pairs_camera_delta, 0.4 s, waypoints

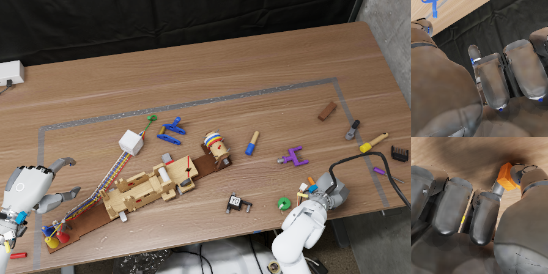R 341 161 1180, 7 37 93, -90 43 -11, 9, tips -57 -154 228, -55 -171 229, -30 -145 134, -9 -147 131, 10 -154 122. L -336 100 973, 34 -10 94, -13 -99 -6, 54, tips -67 137 226, -66 202 227, -30 153 127, -9 155 123, 10 161 115. Camera 1131, 0 -47 -88

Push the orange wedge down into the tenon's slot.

R: position x=+1 y=-1 z=+0 rotation rx=+0.0 ry=-0.1 rz=+0.0 grip=-9 | L: position x=+0 y=+0 z=+0 grip=+3 thumb thumb_x=+0 thumb_y=+0 thumb_z=+0 index index_x=+0 index_y=+0 index_z=+0 ring ring_x=+0 ring_y=+0 ring_z=+0
